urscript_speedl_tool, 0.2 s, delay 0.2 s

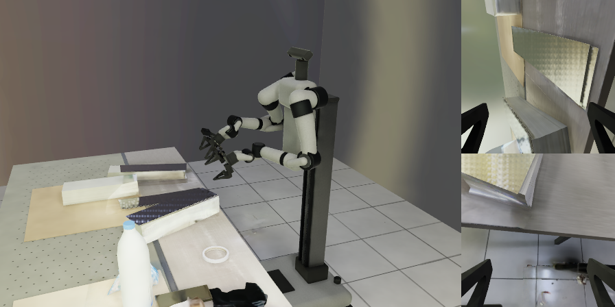R -142 779 2147, -73 67 -13, -37 -22 90, 89. L -90 767 1862, -85 43 -31, 39 90 16, 89. Base. Camera 868, 0 34 94, 100 0 0

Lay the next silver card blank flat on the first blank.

speedl(in_tool([0.000, 0.000, 0.000, 0.00, 0.00, 0.00]), a=5) # right
rq_move(2) # right
speedl(in_tool([-0.005, 0.003, 0.000, 0.00, -0.01, 0.01]), a=5) # left
rq_move(1) # left
set_base([0.000, 0.000, 0.00])
